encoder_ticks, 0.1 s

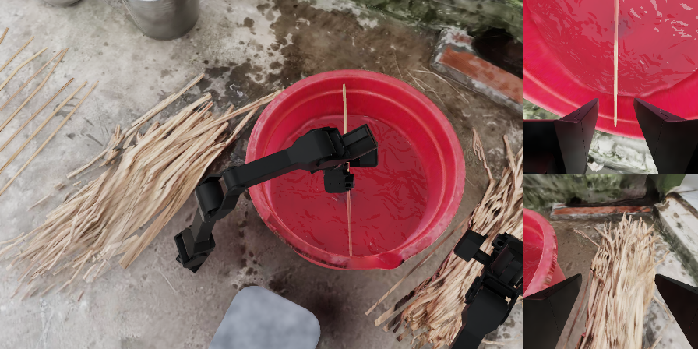R joints 0 70 74 -43 0 0, 355 -310 290, 77 0 -63, 0 -100 0, 86. L joints -36 103 110 -73 -19 115, 366 113 258, 51 3 -86, -48 84 -25, 40. Camera -265 -92 1677, 31 21 -93, 57 -82 0
2048,2844,2885,1558,2045,2051,86,1639,3223,3303,1222,1834,3356,40

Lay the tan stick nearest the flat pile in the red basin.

2048,2844,2885,1558,2045,2051,86,1638,3219,3313,1208,1834,3355,40
